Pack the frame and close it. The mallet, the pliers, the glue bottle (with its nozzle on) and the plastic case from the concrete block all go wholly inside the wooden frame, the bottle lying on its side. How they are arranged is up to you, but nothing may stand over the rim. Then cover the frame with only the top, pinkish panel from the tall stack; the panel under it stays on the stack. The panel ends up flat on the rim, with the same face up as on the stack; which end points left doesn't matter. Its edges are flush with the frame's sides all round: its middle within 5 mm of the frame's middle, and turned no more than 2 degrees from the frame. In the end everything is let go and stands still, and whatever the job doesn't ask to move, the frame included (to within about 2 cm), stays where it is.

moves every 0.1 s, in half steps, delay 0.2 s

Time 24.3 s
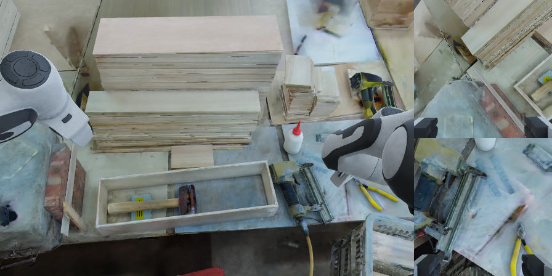C556 R612723366500600500581499558073e584586295 L410659369474591532576540449077e386550262

R568500505500490502500
R568504505500492500500
R566506502500492500500
R566508504500492502500
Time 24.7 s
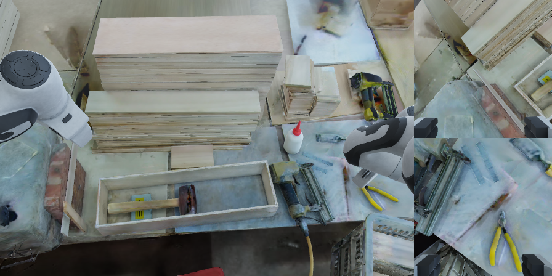C556 R627723366500600500578500563073e592589294 L410659369474591532576540449077e386550262

R554530503500492502500
R542552502500494502500
R530562505
R516556506
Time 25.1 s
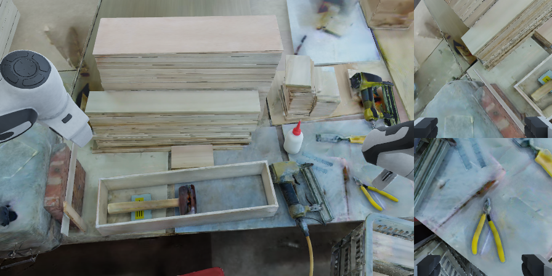C556 R640727366500600500575500566073e598594294 L410659369474591532576540449077e386550262

R508542505
R500538504
R502532504
R502526504
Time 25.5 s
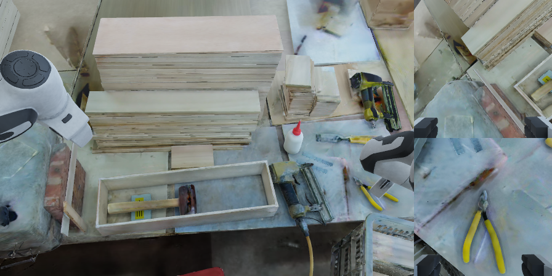C556 R642739366500600500574501567073e602604297 L410659369474591532576540449077e386550262

R502514502
R502512502
R502512502
R502514502
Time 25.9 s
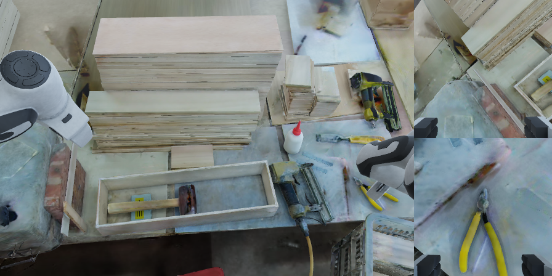C556 R642744366500600500574500567073e602608298 L410659369474591532576540449077e386550262

R502516502
R502514502
R502512502
R502506502
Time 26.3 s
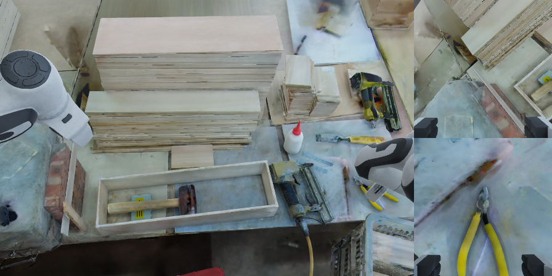C556 R642747366500600500574500567073e603611299 L410659369474591532576540449077e386550262

hold
R502498502
hold
hold
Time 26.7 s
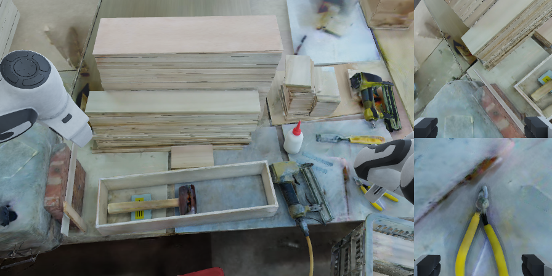C556 R642748366500600500574500567073e603612299 L410659369474591532576540449077e386550262

hold
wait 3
R496518504
R491534507
R491532507
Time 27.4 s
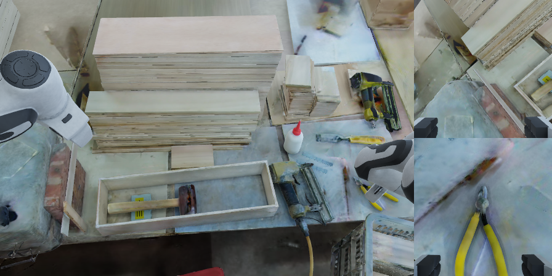C556 R642748366499600500574500567073e603613299 L410659369474591532576540449077e386550262

R498526504
R500520502
R500526502
R500526502500502498500
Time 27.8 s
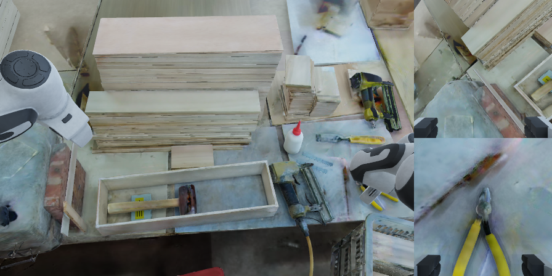C556 R641754367499600500574501567073e603617300 L410659369474591532576540449077e386550262

R500516504
R500512502
R502514500
R502516500
